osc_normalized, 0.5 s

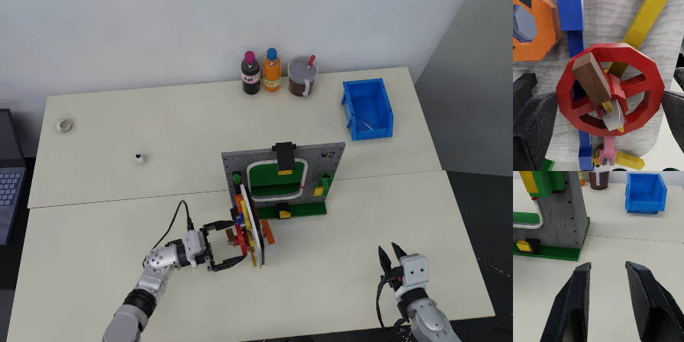R 273 -262 183, 94 15 -31, 16 -99 -1, 25. L 324 64 176, 19 -98 1, -98 -19 -3, 74. Camera 79 22 1017, 44 -2 -90, -8 -100 -2

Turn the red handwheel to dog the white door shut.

[0.001, 0.001, 0.003, 0.000, 0.000, 0.000, 0.38, 0.000, 0.000, 0.000, 0.000, 0.000, 0.000, -0.48]
